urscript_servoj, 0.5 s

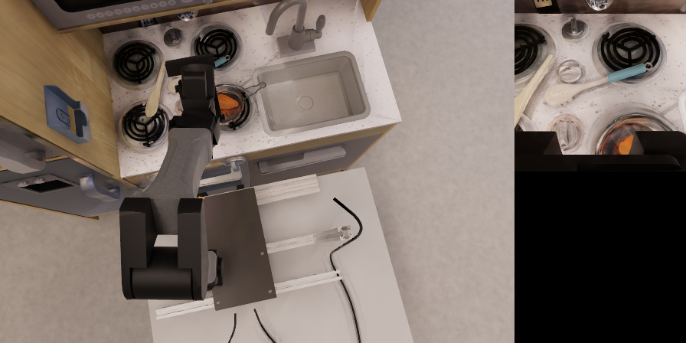R joints -13 91 47 -5 -8 -9, 362 -62 109, 66 0 -75, 0 -100 -1, 21. Camera 24 -116 901, 21 -4 -98, -20 -98 0
servoj([-0.2186, 1.5820, 0.8163, -0.0933, -0.1446, -0.1592])
rq_move(183)

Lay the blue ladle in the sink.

servoj([-0.1459, 1.5046, 0.9208, -0.1345, 0.0993, 0.2209])
rq_move(179)
